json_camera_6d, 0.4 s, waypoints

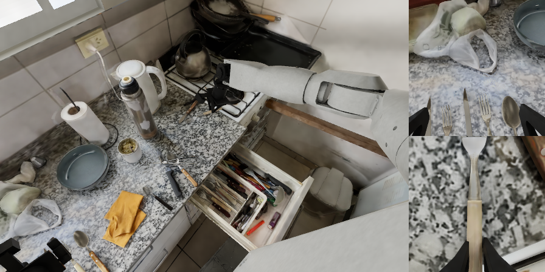R 38 -123 946, -24 62 75, -45 -75 48, 14. L -427 301 508, -61 -11 79, 72 -50 48, 89. Base. Head -43 58. Camera 745, 0 -54 -84
{"right": {"position": [0.038, -0.123, 0.946], "rotation": [-0.862, 0.221, -0.457, -0.448, -0.755, 0.479], "gripper": 0.014}, "left": {"position": [-0.427, 0.301, 0.508], "rotation": [-0.337, -0.862, -0.379, 0.721, -0.495, 0.485], "gripper": 0.089}, "base": [0.000, 0.000, 0.000], "head": [-0.757, 1.004]}

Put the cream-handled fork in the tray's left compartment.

{"right": {"position": [0.036, -0.128, 0.920], "rotation": [-0.868, 0.196, -0.456, -0.428, -0.762, 0.487], "gripper": 0.000}, "left": {"position": [-0.427, 0.301, 0.508], "rotation": [-0.338, -0.862, -0.379, 0.721, -0.496, 0.484], "gripper": 0.089}, "base": [0.000, 0.000, 0.000], "head": [-0.756, 1.004]}
